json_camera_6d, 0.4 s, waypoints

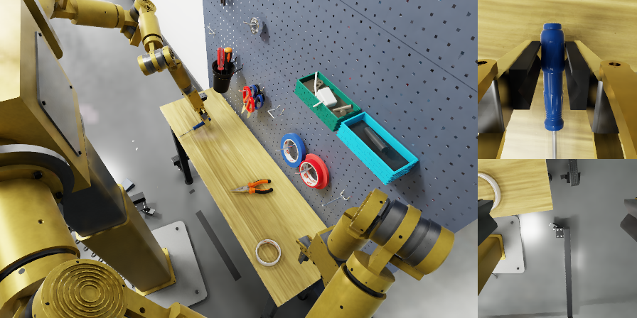R 175 288 710, 0 58 81, 38 75 -54, 91. L -142 -163 1281, 21 43 88, 57 67 -47, 19. Camera 984, 0 -58 -82
{"right": {"position": [0.175, 0.288, 0.710], "rotation": [0.923, -0.312, 0.225, 0.385, 0.749, -0.540], "gripper": 0.091}, "left": {"position": [-0.142, -0.163, 1.281], "rotation": [0.792, -0.601, 0.109, 0.574, 0.672, -0.467], "gripper": 0.019}}

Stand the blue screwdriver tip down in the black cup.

{"right": {"position": [0.175, 0.288, 0.710], "rotation": [0.923, -0.312, 0.226, 0.385, 0.749, -0.539], "gripper": 0.090}, "left": {"position": [-0.146, -0.192, 1.230], "rotation": [0.645, -0.702, -0.302, 0.589, 0.709, -0.389], "gripper": 0.000}}
